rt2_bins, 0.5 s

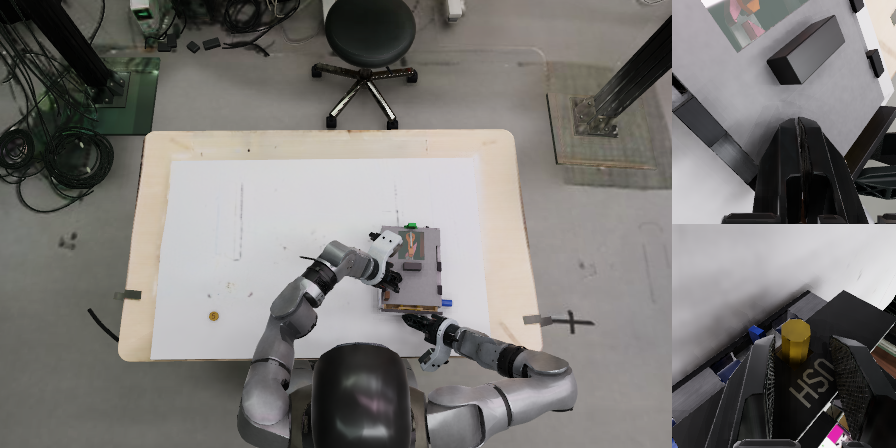R 186 -140 50, 39 65 -65, 3 70 72, 29. L 272 -114 81, -5 -65 -76, -54 -63 57, 0. Camera 65 38 1115, 31 -1 -95, -1 -100 1

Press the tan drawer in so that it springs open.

0 121 129 127 128 128 128 162 128 128 128 129 127 129 255
